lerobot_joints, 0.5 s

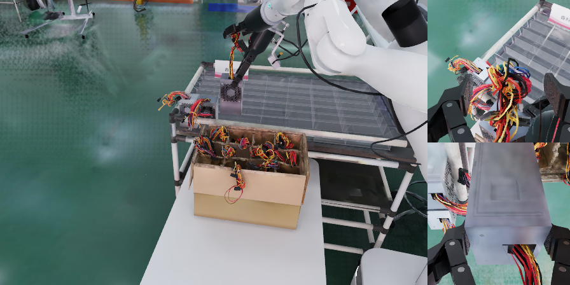R joints 154 -70 -110 63 -73 -75 -55, 581 -155 456, 44 9 -89, -11 99 4, 65. L joints -141 71 71 -75 95 61 -110, 587 -144 642, 58 -64 -51, -74 -67 -1, 70. Camera 340 1029 1028, 21 -79 -58, -96 -26 0
{"right_j1.pos": 154.3, "right_j2.pos": -69.8, "right_j3.pos": -110.2, "right_j4.pos": 63.5, "right_j5.pos": -72.8, "right_j6.pos": -74.6, "right_j7.pos": -55.3, "right_grip.pos": 68, "left_j1.pos": -140.7, "left_j2.pos": 71.3, "left_j3.pos": 71.2, "left_j4.pos": -75.5, "left_j5.pos": 95.4, "left_j6.pos": 61.3, "left_j7.pos": -109.9, "left_grip.pos": 74}

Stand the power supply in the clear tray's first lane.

{"right_j1.pos": 152.4, "right_j2.pos": -60.8, "right_j3.pos": -111.2, "right_j4.pos": 63.5, "right_j5.pos": -74.7, "right_j6.pos": -73.1, "right_j7.pos": -63.9, "right_grip.pos": 24, "left_j1.pos": -145.5, "left_j2.pos": 66.8, "left_j3.pos": 68.7, "left_j4.pos": -78.1, "left_j5.pos": 90.5, "left_j6.pos": 66.1, "left_j7.pos": -109.9, "left_grip.pos": 73}
